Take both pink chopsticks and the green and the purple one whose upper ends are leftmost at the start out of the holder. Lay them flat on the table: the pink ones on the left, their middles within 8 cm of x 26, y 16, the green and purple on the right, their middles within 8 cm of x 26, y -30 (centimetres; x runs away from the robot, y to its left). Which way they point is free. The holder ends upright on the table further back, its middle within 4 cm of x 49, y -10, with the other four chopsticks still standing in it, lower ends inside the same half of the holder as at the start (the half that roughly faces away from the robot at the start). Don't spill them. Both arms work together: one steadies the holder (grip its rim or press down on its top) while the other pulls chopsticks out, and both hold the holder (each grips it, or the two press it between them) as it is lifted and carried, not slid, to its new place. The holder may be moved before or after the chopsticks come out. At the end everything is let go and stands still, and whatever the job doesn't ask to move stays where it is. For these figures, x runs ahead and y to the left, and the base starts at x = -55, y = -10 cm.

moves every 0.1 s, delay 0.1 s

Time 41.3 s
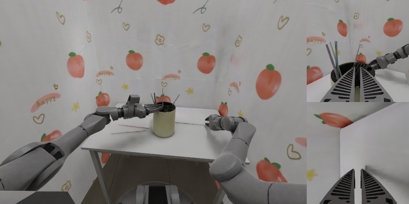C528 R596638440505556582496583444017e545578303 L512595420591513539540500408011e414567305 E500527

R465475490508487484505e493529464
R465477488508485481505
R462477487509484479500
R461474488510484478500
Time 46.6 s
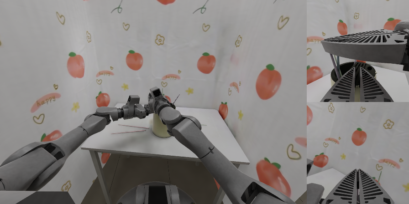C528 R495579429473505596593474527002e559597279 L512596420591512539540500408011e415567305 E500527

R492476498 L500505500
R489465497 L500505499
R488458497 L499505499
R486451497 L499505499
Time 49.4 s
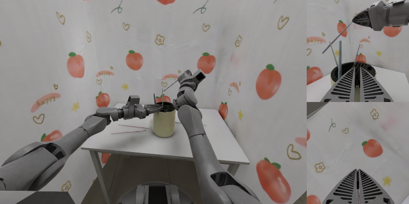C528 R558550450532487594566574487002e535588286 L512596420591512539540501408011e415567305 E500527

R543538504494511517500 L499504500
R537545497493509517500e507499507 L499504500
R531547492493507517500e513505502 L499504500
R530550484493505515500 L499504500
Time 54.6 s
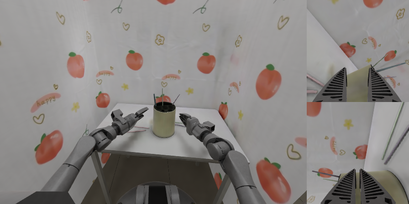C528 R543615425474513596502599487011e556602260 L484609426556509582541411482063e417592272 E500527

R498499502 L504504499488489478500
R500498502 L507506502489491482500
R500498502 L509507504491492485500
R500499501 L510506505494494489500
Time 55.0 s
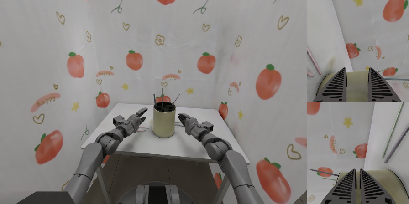C528 R541615426473513595502599487011e556602261 L485612426545509589514401503063e429598267 E500527

L510507505496496492500
L509506505498498496500
L510504505
L506500504
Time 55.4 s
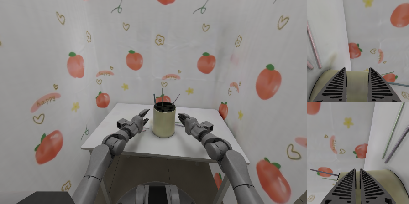C528 R541615426473513595502599487011e556602261 L488615427543510590506400508063e434600267 E500527

L502499503
L501498502
L501498502e506501500
L501498502
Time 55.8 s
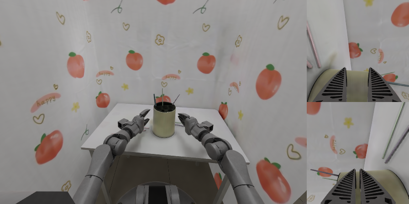C528 R541615426473513595502599487011e556602261 L489615428543510590506400508063e435600267 E500527

L502498501
hold
hold
hold
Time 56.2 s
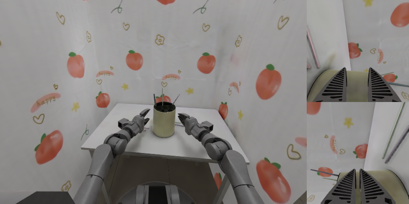C528 R541615426473513595502599487011e556602261 L489615428543509590506400507063e436600267 E500527

hold
hold
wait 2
R498501501 L502501499
R496503501499501500500 L505502499499499500500
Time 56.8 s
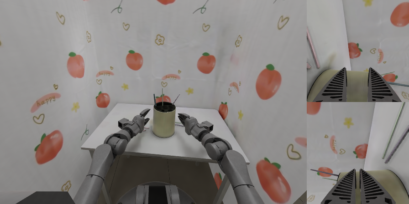C528 R541615426473513596502599487011e555602261 L489614428543509590507400507063e437600267 E500527

R493504501 L509503498
R491504500498501500500 L513504497
R491504500 L511504497
R491502500 L510503498
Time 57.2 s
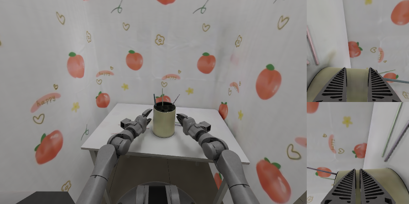C528 R538616426474514596502599486011e553602261 L493615428542510590507401508063e439600267 E500527

R493502500 L508503498
R494502500 L508502498
R494501499 L508502497
R494500499 L507502497
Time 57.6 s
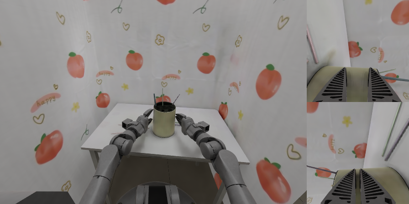C528 R537616427476514596502599486011e552601261 L494615428541510591506400508063e440600267 E500527

R493495498 L507497497
R493491498 L507493497
R494483499 L507485497
R494479498 L508481496
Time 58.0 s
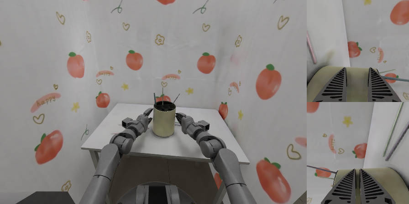C528 R537614427476516596503599485010e551601261 L494612428541510591507401508063e441600267 E500527

R494481498 L508483497
R494485499 L507488497
R494491499 L507495496
R494493499 L508497497
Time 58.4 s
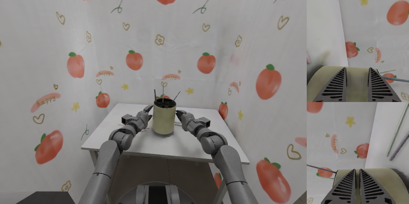C528 R537609427476516596503599485010e551601261 L494607428540510591507401508063e441601267 E500527

R494495499 L508500497
R494495499 L507500497
R494495499 L507500497
R494495499 L507500497
R494495499 L507500497
R494495499 L508500497
R494495499 L508500497
R494495499 L507500497
R494495499 L507500497
R494495499 L507500497
R494495499 L507500497
R494495499 L508500497 B506502500
R494495499 L508500497 B511502500
R494495499 L507500497 B515502500
R494495499 L507500497 B519502500
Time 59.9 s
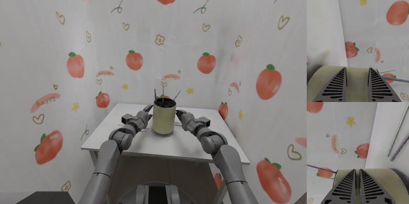C528 R537609427476516596503599485010e551601261 L494607429540510591507401508063e441601267 E500527

R494495499 L507500497 B520501500
R494495499 L507500497 B520501500
R494495499 L507500497 B521501500
R494495499 L508500497 B521501500
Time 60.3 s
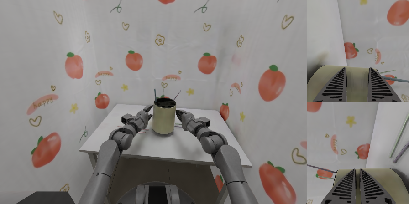C528 R540611425476516596503599485010e555603259 L497609427540510591507401508063e445602265 E500527

R494495499 L507500497 B521501500
R494495499 L507500497 B521501500
R494495499 L507500497 B521501500
R494495499 L507500497 B521500500
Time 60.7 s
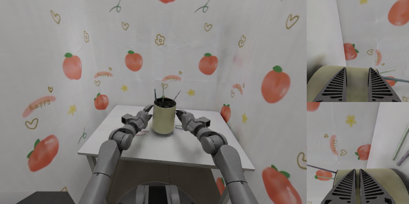C528 R537612426477516596503599485010e550604260 L494609428541510591507401508063e440603267 E500527

R494495499 L507500497 B521500500
R494495499 L508500497 B521500500
R494495499 L508500497 B520500500
R494495499 L507500497 B520500500
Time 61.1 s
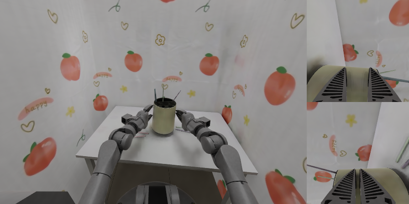C527 R538603427475516596503599485010e553595261 L495601428540510591507401508063e443594266 E500527

R494495499 L507500497 B520500500
R494495499 L507500497 B521500500
R494495499 L507500497 B521500500
R494495499 L507500497 B521499500
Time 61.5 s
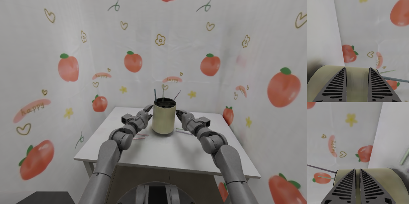C527 R541609427476516596503599485010e555601261 L497607429540510591507401508063e445600267 E500527

R494495499 L507500497 B521499500
R494495499 L508500497 B516499500
R494495499 L507500497 B511499500
R494495499 L507500497 B507499500
